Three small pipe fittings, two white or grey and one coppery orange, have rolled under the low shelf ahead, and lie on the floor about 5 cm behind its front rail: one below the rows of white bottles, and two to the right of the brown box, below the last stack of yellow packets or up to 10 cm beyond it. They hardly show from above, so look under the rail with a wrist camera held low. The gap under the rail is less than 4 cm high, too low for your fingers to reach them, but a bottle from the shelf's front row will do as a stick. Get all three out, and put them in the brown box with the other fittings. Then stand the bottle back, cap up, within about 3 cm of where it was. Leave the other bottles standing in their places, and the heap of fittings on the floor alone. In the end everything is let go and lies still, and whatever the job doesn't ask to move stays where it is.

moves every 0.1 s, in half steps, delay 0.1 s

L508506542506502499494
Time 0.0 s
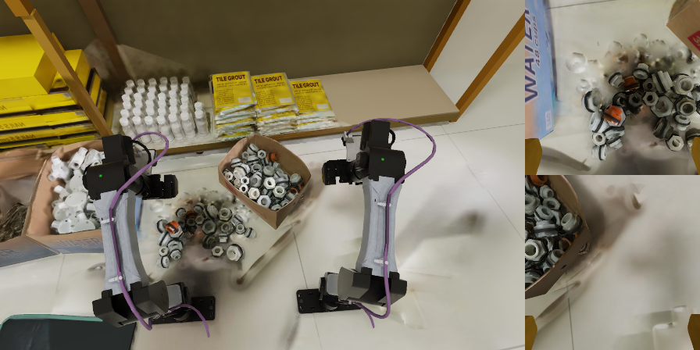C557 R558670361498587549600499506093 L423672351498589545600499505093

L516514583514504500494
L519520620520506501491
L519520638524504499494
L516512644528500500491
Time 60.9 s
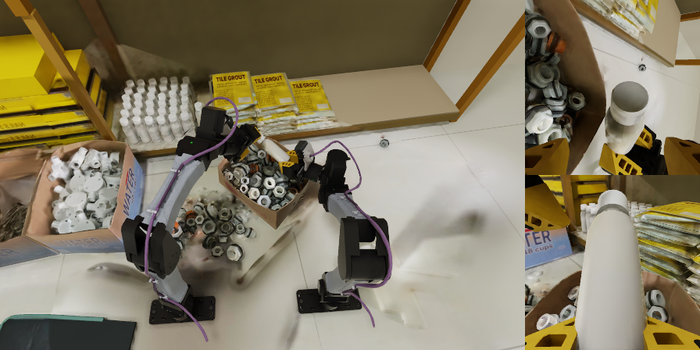C557 R514686388416509554554498584027 L492670391563557553555419521057

R500504500
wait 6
L517506509496500497500
L530510516495500495500
L537516522493500495500
L532518517493500495500
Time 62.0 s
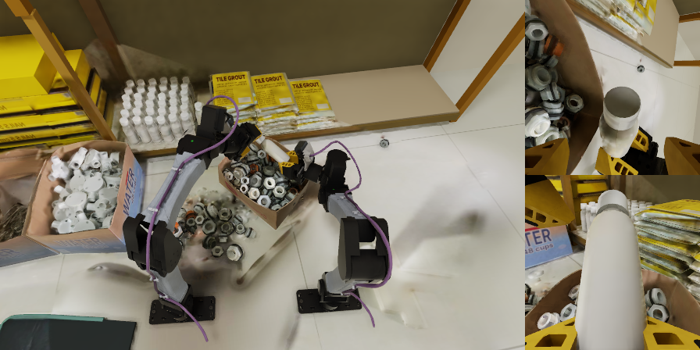C557 R514687388416509553554499584027 L493670393563557553555419522057

L534516513493500495500
L531508510495498495500
L531504512497498493500
L529506512497498495500
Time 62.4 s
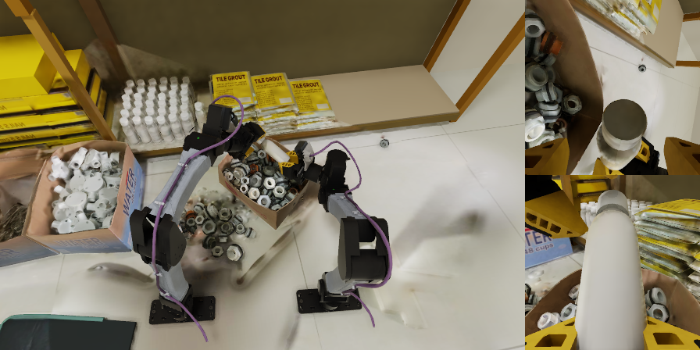C557 R514687388416509553554499584027 L496673395563558551554419524057

L528508514497498495500
L528506516497498495500
L526508516497498495500
L523506511
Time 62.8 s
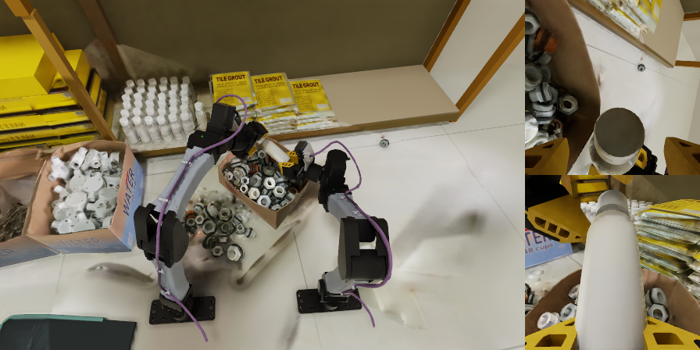C557 R514687388416509553554498584027 L498674397564558550553419526057

L517506507
L516504504
L516502502
L516502502
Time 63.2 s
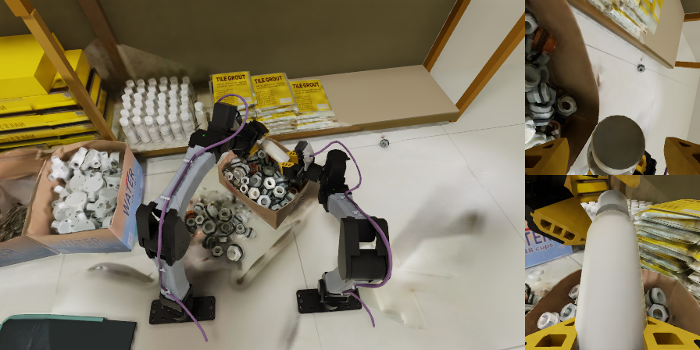C557 R514687388416509553554498584027 L499674398564558550552419527057

L516502502
L514502504
L507502507
L501500508
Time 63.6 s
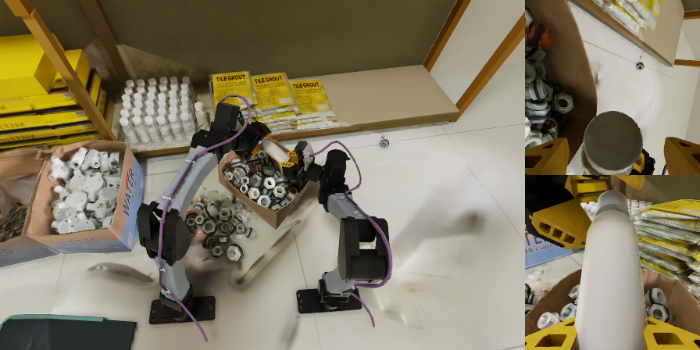C557 R514687388416509553554498584027 L501674397565558549552419527057

L497498506
L497498504
hold
hold
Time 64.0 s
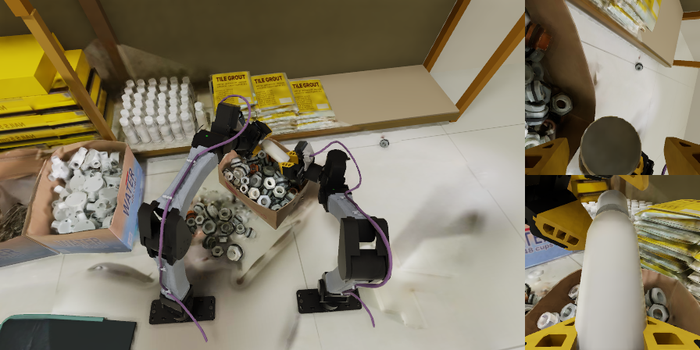C557 R514687388416509553554498584027 L501674398565557550551418527057

hold
L498500500500498500460
L498500500500498500460
L498500500500500500462
R498504498 L502494498500500498472
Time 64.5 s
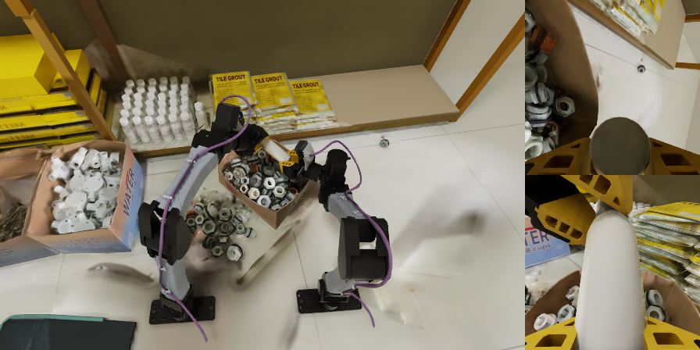C557 R515686389416509554554497584027 L501675398564558550552419528028

R498504498 L502494498500500498472
R498504498 L502494500500500498472
R498504498498500502531 L502494500
R498504498498500502531 L502494498
R498504498498500502526 L502494500
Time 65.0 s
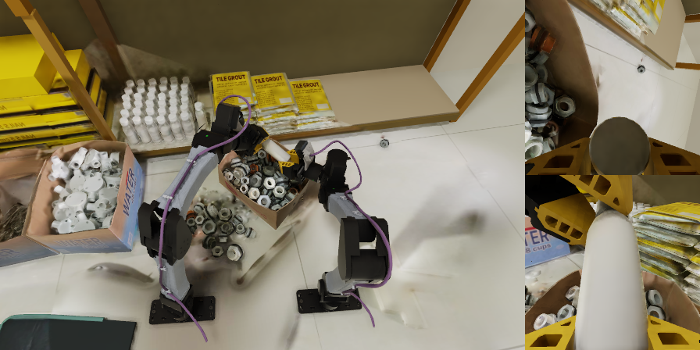C557 R515686389416509554554497584044 L501675398564558551552419528027

R498504498 L500496498
R498504498 L501498496
R498504498
R499504496 L501502496
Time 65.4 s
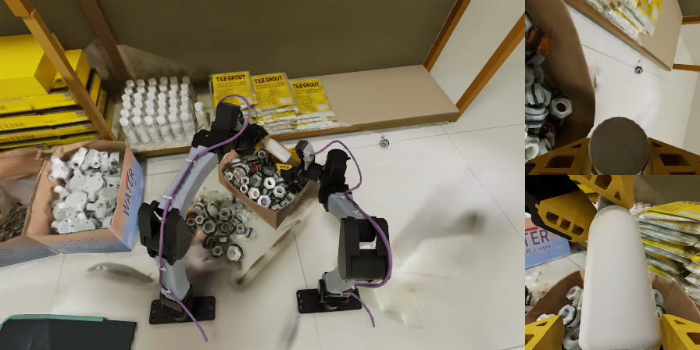C557 R515686389416509554554498584057 L501674399564557551551419528027

R538502489498500498500
R576498481499502496500
R582498520495500489500 L469504506508502513490
R564494560494498483500 L437506517517500525490
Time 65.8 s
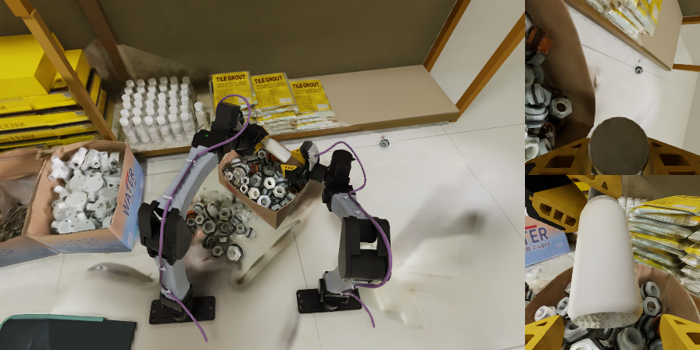C557 R521688389418511556556501583057 L501674399564557551551419528027

R537488594495492479500 L414506522523500538490
R529504605489492476500 L395508525526498544490
R534522602483494475500 L390508523527498548490
R534524600481496475500 L392504519529498551490
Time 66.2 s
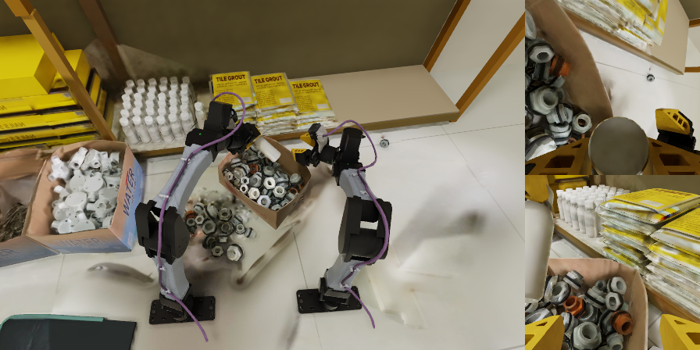C557 R528686406418519555555497583057 L492676402558560556561423519027

R538538600480498473500 L391502515529498553490
R539554596478500471500 L389500510529498553490
R534594576474500468500 L388504508527498554490
R527626552472500468500 L387510510527498554490
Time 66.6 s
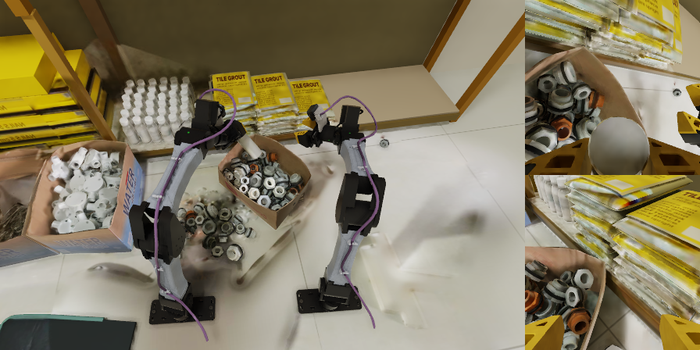C557 R532689426421532552553495584057 L479676407546562564576436508026

R518650519472500468500 L389510514527498554490
R516656502474500468500 L391508517529498553490
R509644493482498469500 L390498519533498553490
R503636492486496472500 L392492521535498553490
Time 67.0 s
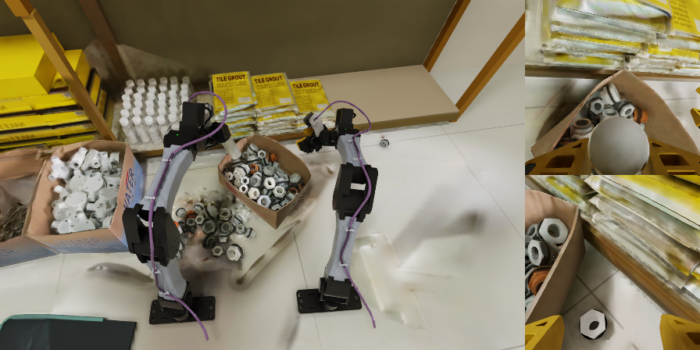C557 R536711431428550548555498584057 L465679409532563570589453501026

R501614490487496478500 L392486523537498554490
R503590494490496482500 L392484523537498552490
R503552494495496489500 L393490529535498552490
R503526494501496492500 L394492535535496552490
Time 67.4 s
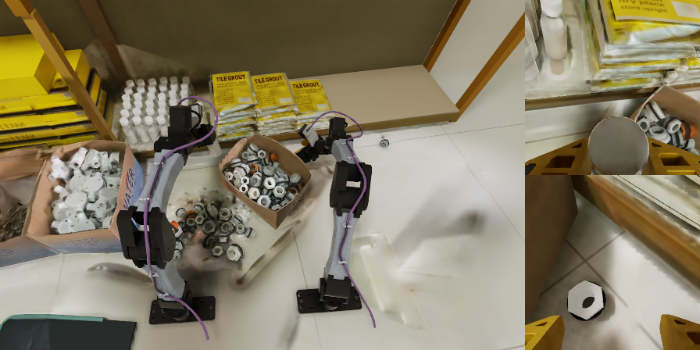C557 R536727431433560544554499584057 L451680413520559578596474494026

R501514494501496496500 L411502554532496545490
R499510496501494496500 L431518569527496538490
R498506498502494498500 L460540583516498527490
R498506498 L479564590507498519490
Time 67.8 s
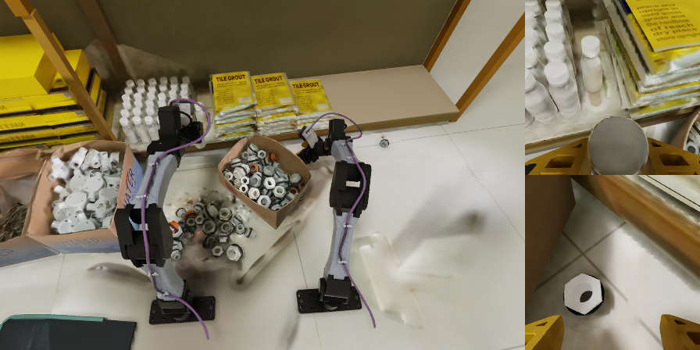C557 R537729430434561544554498584057 L441680420512549586599492491026

R498506498 L485556587504496513490
R498504498 L486534581507494509490
L485510562509494507490
L485504546509494507490
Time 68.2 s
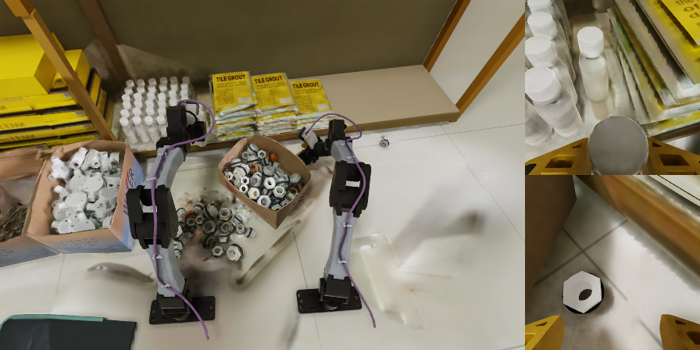C557 R537730430434562543553497585057 L440691433511551586599496490026

R498494498 L484504524507494507490
R498494500 L486506516505494507490
R498494500 L486506512503494507490
R498494500 L484508510501494506490
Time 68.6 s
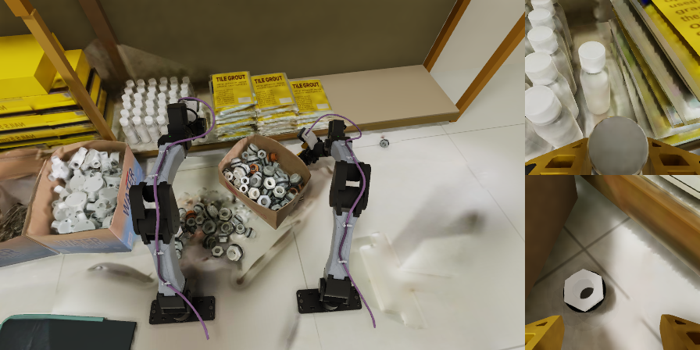C557 R537730430434562543552497585057 L440690436511548587599497490026

R498494500 L484510510501492506490
R498496500 L486510510501494506490
R500496500 L489510508501494504490
R500496500 L491506505
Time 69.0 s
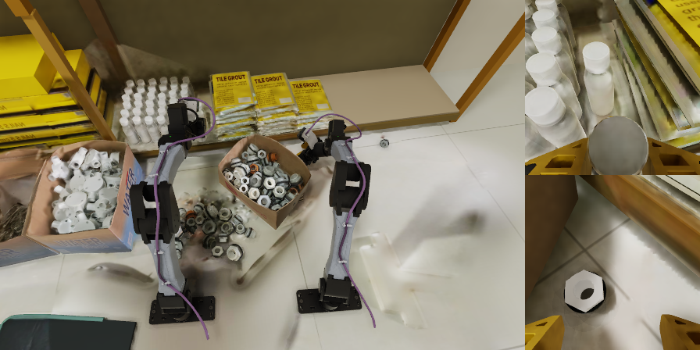C557 R536730430434562542552498585057 L439691437509548587600498491026

L493498503
L498498500
hold
hold
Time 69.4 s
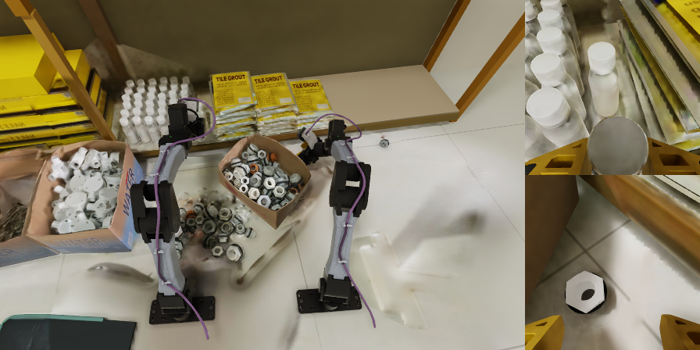C557 R536730430434562542552498585057 L438691438507547588600499493026

hold
hold
R498506498503490507500
R495516493506478513500
R490526488509468520500
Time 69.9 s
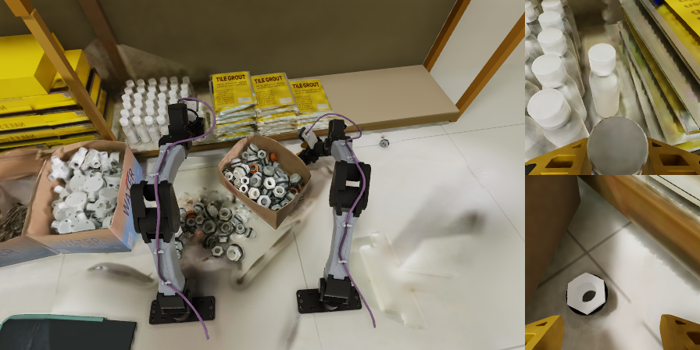C557 R536729430432560542550497586057 L438691438507547588600499493026

R483540479509462523500
R477546476505466521500
R470540482504472515500
R468532485503480510500
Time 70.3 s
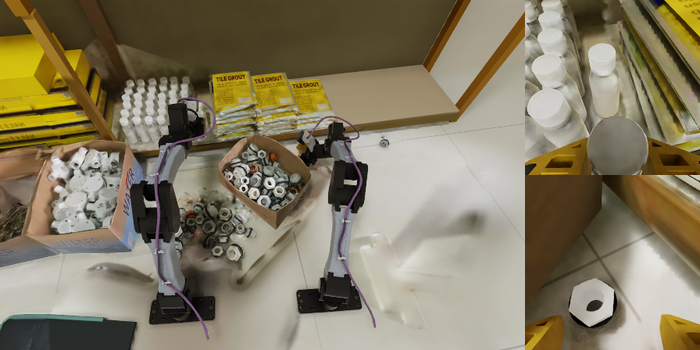C557 R533734430421551532536497593057 L438691438507547588600499493026

R477520489503486508500
R475520490501490506500
R475522494499494504500
R476526497
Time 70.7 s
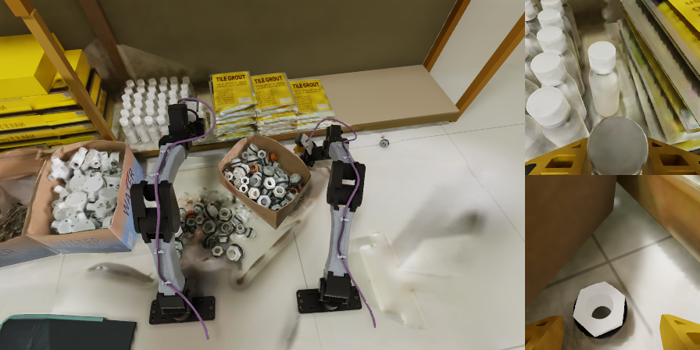C557 R530736429417548529531496595057 L438692438507548588600499493026

R478530499
R482532499
R482536499
R486536498
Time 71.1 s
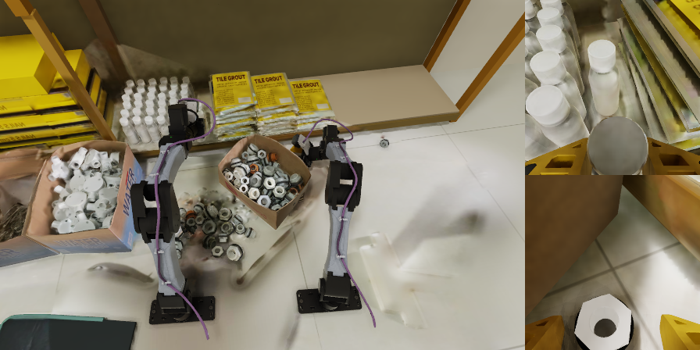C557 R527737429417548528529495596057 L438692437507548588600499493026

R488532496
R493532495494500501500
R495532493492500501500
R495530493492500501500
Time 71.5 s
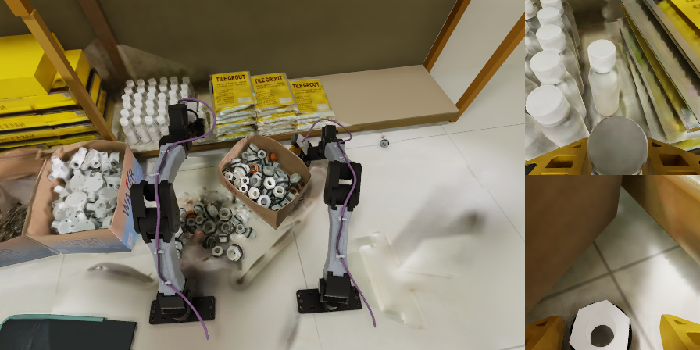C557 R526738430416547528529494596057 L438692437507548588600499493026

R495526493494500501500
R495518495
R497510495
R497508495
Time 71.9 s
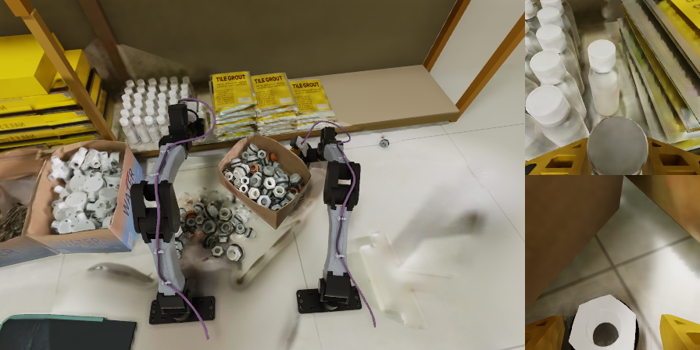C557 R526740430416548527529496596057 L438692437507548588600499493026

R499508496
R500506498
hold
hold
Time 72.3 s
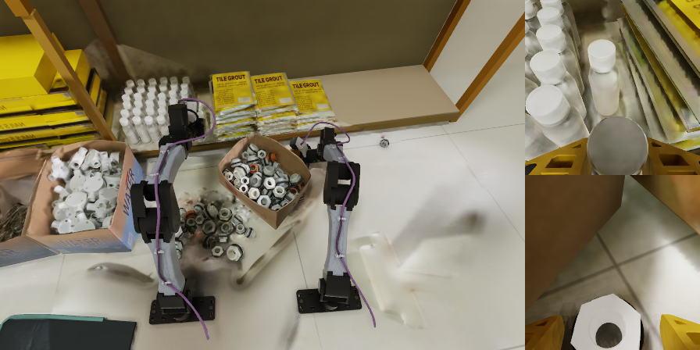C557 R526741429416548526529497596057 L438692437507548588600499493026

R500502500500500500460
R500500500500500500460
R500500498500500500461
R500500498500500500469
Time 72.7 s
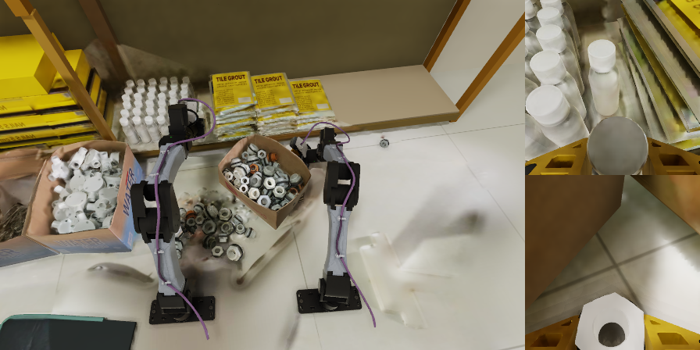C557 R526741429416548527529497596031 L438692437507548588600499493026

R500500498500500500469
R500500498500500500469
R522472501498502500490
R544442504498504498490
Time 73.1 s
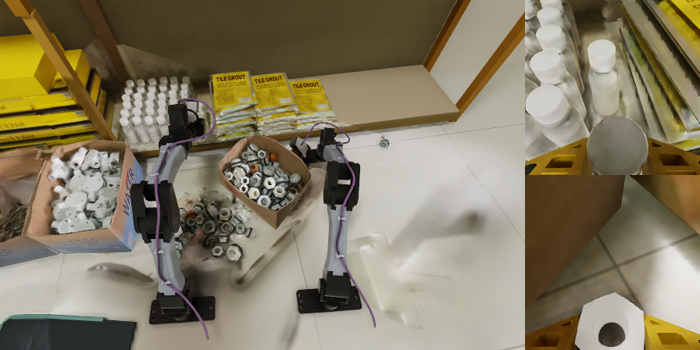C557 R525741429416547527529497596031 L438692437507548588600499493026

R542404506497510495490
R531372507495516491490
R520352499494524487490
R516318502494530483490
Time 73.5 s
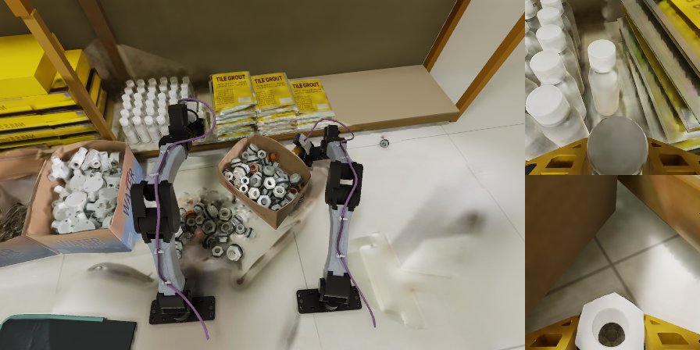C557 R529736429417549527532502595031 L438692437507548588600499493026

R514298504497532481490
R508306499495534481490
R503322496491536480490
R503332490486538482490
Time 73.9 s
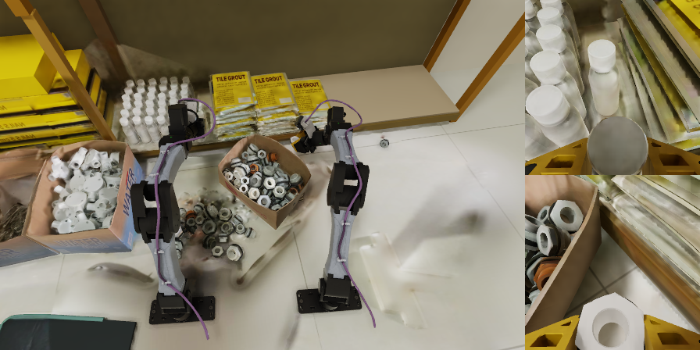C557 R530713431425556536545502589031 L438692437507548588600499493026

R487336478487542480490
R473340466485544478490
R445368448483546477490
R428386441487546478490
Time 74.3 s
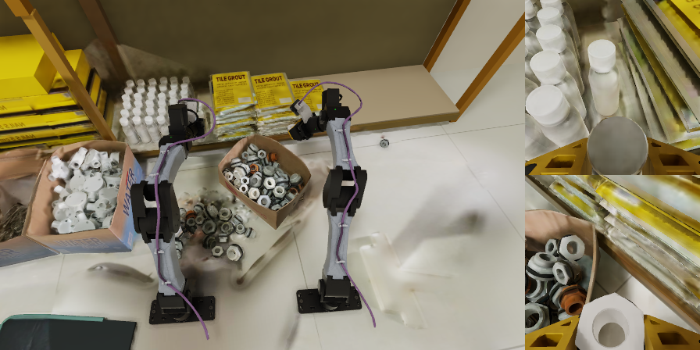C557 R525696430437565542560506580031 L438692437507548588600499493026

R419418434487548478490
R420440438491548478490
R434478450493552479490
R449504462495556477490
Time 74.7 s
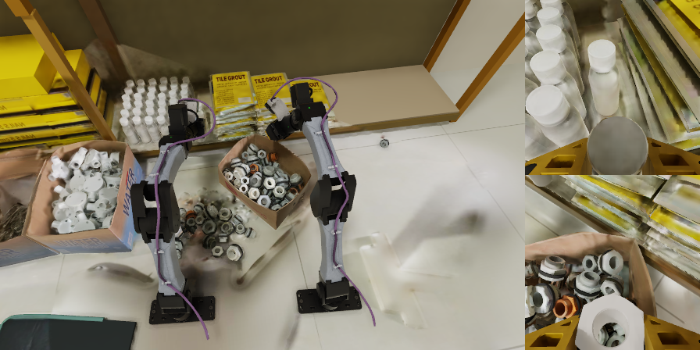C557 R505689419450576542571508570031 L438692437507548588600499493026

R481530489501556478490
R506538513509554479490
R526540528514548484490
R531530537520542487490
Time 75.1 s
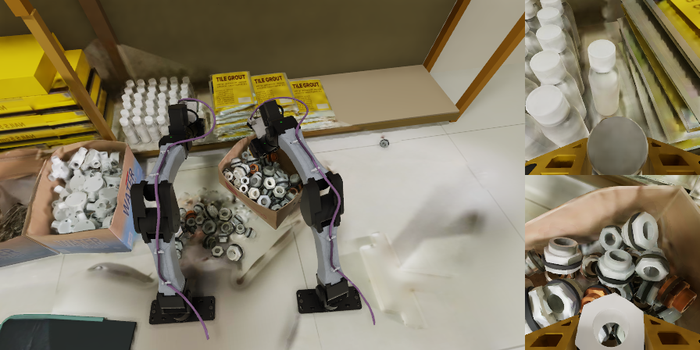C557 R496706410468588536583507555031 L438692437507548588600499493026

R524516542525532494490
R518506541529522496490
R508500540530514500490
R504494539530510500490
